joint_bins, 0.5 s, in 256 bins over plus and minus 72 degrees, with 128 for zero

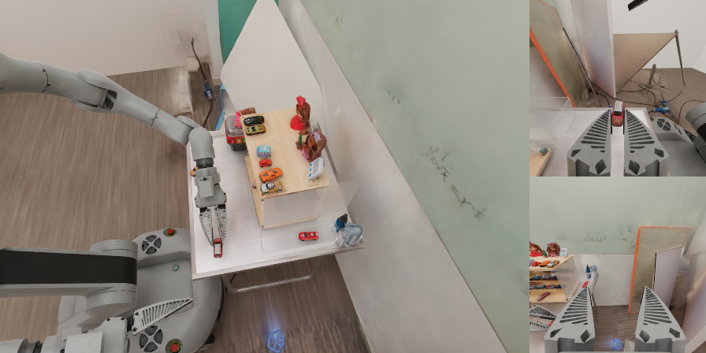R joints -127 4 9 -162 5 -17 5, 338 -274 313, 93 -4 -37, -3 -100 1, 119. L joints 31 45 51 -77 -21 -13 -56, 395 -2 78, -2 -86 -50, -100 2 -1, 27. Camera 482 -331 963, 11 52 -85, 98 -21 0

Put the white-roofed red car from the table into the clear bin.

128 128 128 128 128 128 128 253 153 143 117 81 116 163 176 26
